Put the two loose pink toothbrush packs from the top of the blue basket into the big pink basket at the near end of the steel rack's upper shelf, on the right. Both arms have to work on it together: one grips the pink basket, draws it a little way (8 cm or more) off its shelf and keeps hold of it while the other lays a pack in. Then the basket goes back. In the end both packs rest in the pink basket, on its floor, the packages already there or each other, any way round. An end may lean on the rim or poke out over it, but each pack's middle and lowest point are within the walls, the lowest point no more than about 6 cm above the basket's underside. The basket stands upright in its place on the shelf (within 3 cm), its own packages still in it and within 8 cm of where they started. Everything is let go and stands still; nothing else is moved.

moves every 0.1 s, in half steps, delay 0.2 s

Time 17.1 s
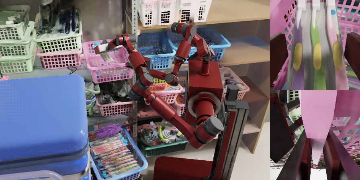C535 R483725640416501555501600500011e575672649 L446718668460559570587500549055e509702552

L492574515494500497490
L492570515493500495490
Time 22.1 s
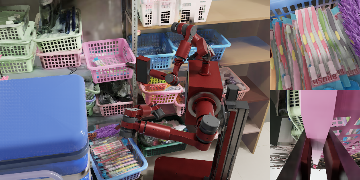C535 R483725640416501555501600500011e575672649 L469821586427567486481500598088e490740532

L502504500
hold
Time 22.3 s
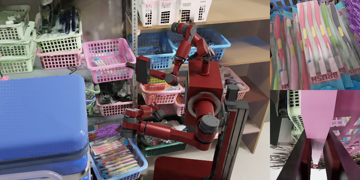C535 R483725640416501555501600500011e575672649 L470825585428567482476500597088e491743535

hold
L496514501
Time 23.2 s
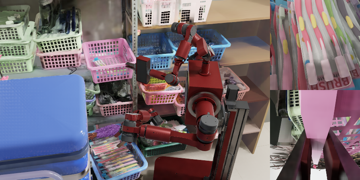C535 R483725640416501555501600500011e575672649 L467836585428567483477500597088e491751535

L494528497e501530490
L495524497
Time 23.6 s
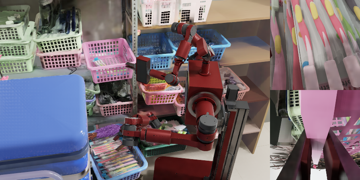C535 R483725640416501555501600500011e575672649 L465843584428567483477500597088e491756534

L499502496498500500460
L502502498500500500460
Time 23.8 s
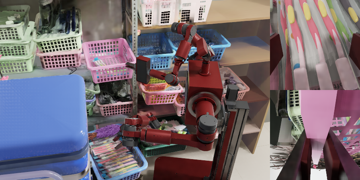C535 R483725640416501555501600500011e575672649 L464843585427567484478499597063e491757533

L500502498498500500460
L500502498498500498460
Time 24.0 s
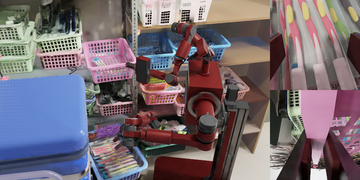C535 R483725640416501555501600500011e575672649 L464843585427567484478499597061e491757534

hold
hold
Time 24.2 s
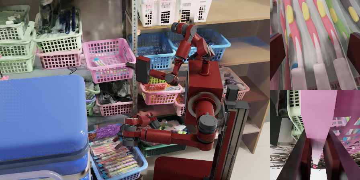C535 R483725640416501555501600500011e575672649 L464843585427567484478499597061e491757534

hold
hold
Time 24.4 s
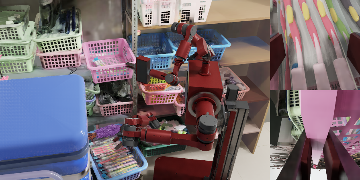C535 R483725640416501555501600500011e575672649 L464843585427567484478500597061e491756533

L502484498
L502466498
L499436496
L499414494
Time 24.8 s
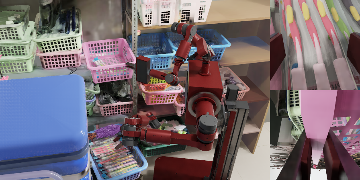C535 R483725640416501555501600500011e575672649 L465842584428568483478501597061e491755533

L495392495501506504490
L491378495503514504490
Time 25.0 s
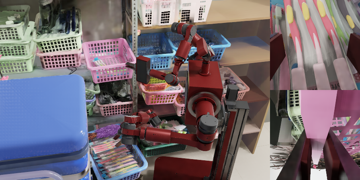C535 R483725640416501555501600500011e575672649 L465835584429568483478501598061e490750532

L481372497503526506490
L475372497503534510490
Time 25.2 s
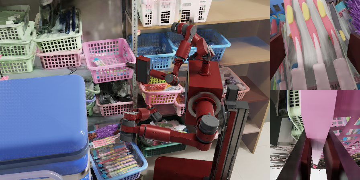C535 R483725640416501555501600500011e575672649 L465822583427567486482500598061e490742528

L475374497505538509490
L471370496507542509490
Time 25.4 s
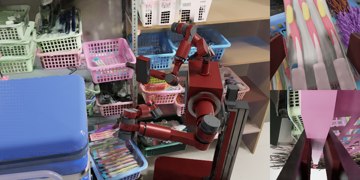C535 R483725640416501555501600500011e575672649 L463809582425566494492500600061e489732520

L473372496505542509490
L478370499505542509490
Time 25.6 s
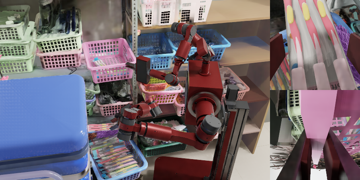C535 R483725640416501555501600500011e575672649 L460796582423564508508498600061e491723508

L491370505507542509490
L497370506507542509490
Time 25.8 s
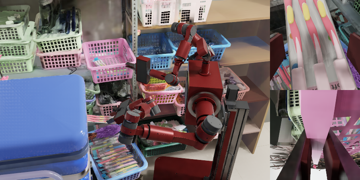C535 R483725640416501555501600500011e575672649 L458782583424561522526497597061e494717494

L506372511505542509490
L514372516507542509490
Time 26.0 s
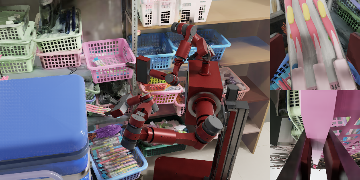C535 R483725640416501555501600500011e575672649 L457768584427558536542496591061e499711482

L525374521507542509490
L532376524507540507490
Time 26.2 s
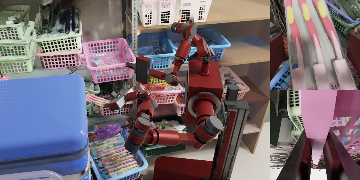C535 R483725640416501555501600500011e575672649 L459755586432555549557497582060e505707472

L534380524505540507490
L536380525505540507490e535470477
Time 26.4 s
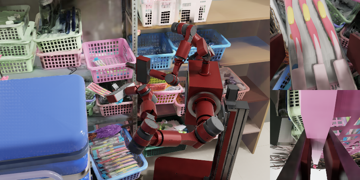C535 R483725640416501555501600500011e575672649 L461742588440551561570497572060e511703465

L533400522505534505490e519484489
L529416520505528505490
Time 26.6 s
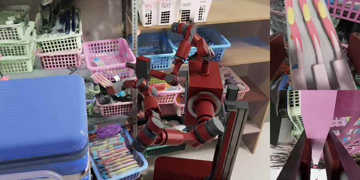C535 R483725640416501555501600500011e575672649 L465729591449549571581499559060e516699462

L520440515504520501490
L511462509504512499490
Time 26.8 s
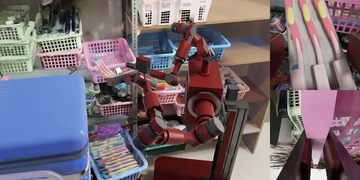C535 R483725640416501555501600500011e575672649 L468718593457546577587500549060e517697461

L507484505
hold
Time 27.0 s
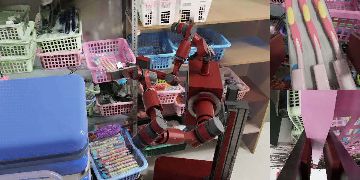C535 R483725640416501555501600500011e575672649 L470711595461544581590500543060e517697461

hold
hold
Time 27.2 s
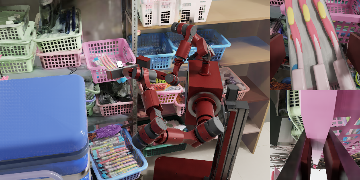C535 R483725640416501555501600500011e575672649 L471710595463543582591500542060e517697461

L498500514498502500490
L496500531496504501490
L494500557496508499490
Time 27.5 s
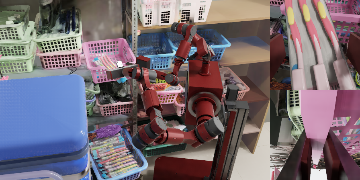C535 R483725640416501555501600500011e575672649 L471710596463544582591500541060e517697462

L491502578496510499490
L488504601494512497490
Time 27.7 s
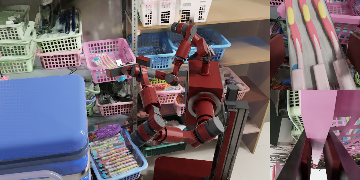C535 R483725640416501555501600500011e575672649 L470710600464545582592500540060e515696466

L486502617492514497490
L485506623492514497490
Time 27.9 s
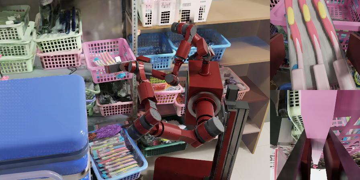C535 R483725640416501555501600500011e575672649 L468709609468547582593501536060e511695475

L483506627492512497490
L481510624491508495490
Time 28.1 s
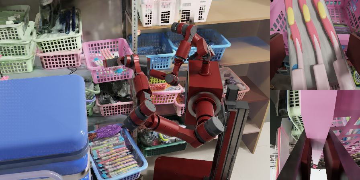C535 R483725640416501555501600500011e575672649 L466709622473549582595501531060e507694489

L479512626492506497490
L480514618494504499490
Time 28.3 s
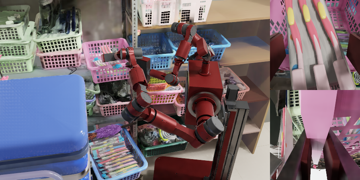C535 R483725640416501555501600500011e575672649 L463710635476552582596501527060e504694504

L479514612495500497490
L482526589494500497490
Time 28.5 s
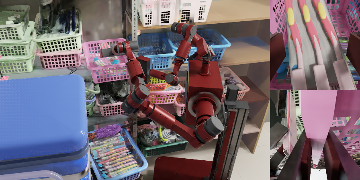C535 R483725640416501555501600500011e575672649 L461710648478555581597501526060e503695519

L488536570494500499490
L495556551492500497490
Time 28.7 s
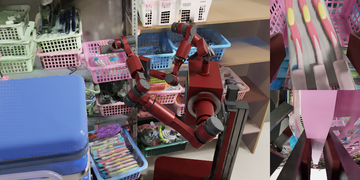C535 R483725640416501555501600500011e575672649 L458712659478556580597501526060e505697533

L493568533492500497490
L496576531492502497490
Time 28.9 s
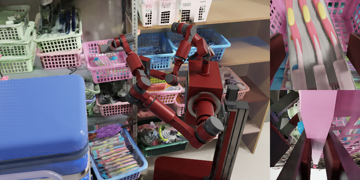C535 R483725640416501555501600500011e575672649 L457716665479558578597501526060e506700542

L494576529492500497490
L494572527492500497490
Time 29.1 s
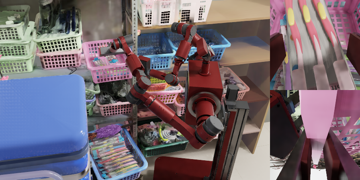C535 R483725640416501555501600500011e575672649 L456724669480561576597500525060e506704548

L495570525492500499490
L497550519
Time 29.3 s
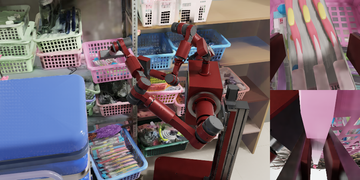C535 R483725640416501555501600500011e575672649 L455732672481564575597500525060e506708552

L497532510498500498490
L501516506498500498514
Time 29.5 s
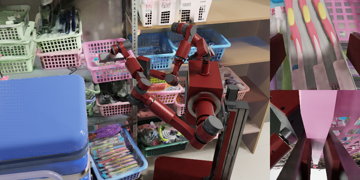C535 R483725640416501555501600500011e575672649 L455740674481566572597500525060e507711556

L500504502498500500511
L500500500500500500505
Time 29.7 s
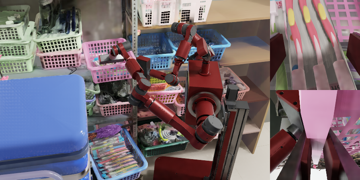C535 R483725640416501555501600500011e575672649 L455742675481566572597500526062e507713557

hold
hold
